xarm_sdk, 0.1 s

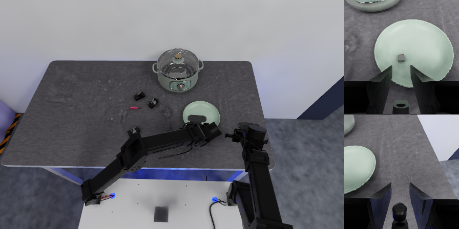R 270 -358 124, 75 -14 -65, -19 -98 0, 31. L 336 -158 65, 74 -2 -67, -5 -100 -1, 33. Camera -122 -44 926, 52 1 -86, 1 -100 -1
right.set_servo_cartesian([270.4, -358.1, 124.3, -179.9, -49.7, -10.7])
right.set_gripper_position(296)
left.set_servo_cartesian([336.2, -157.6, 64.9, -178.8, -47.6, -3.5])
left.set_gripper_position(315)

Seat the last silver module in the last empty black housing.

right.set_servo_cartesian([270.5, -358.1, 124.3, -179.9, -49.7, -10.8])
right.set_gripper_position(308)
left.set_servo_cartesian([341.9, -157.5, 62.1, -179.0, -49.7, -0.5])
left.set_gripper_position(305)
